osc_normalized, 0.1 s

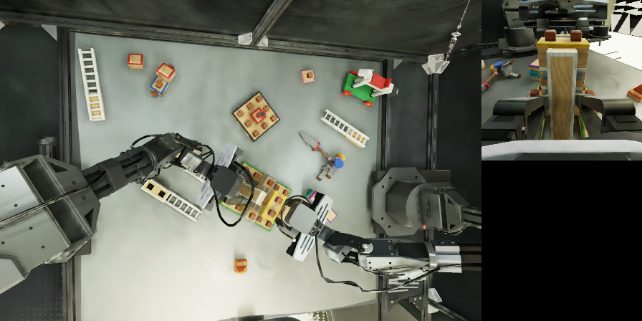R 1 -57 83, 24 44 -87, -87 50 1, 31. L 47 20 81, -48 -84 -26, -87 49 1, 31. Camera 144 198 711, -3 -24 -97, 1 -97 24

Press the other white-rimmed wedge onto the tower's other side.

[0.013, 0.011, 0.000, 0.002, -0.002, -0.006, 1.00, -0.006, -0.005, 0.002, 0.000, 0.000, 0.000, 1.00]
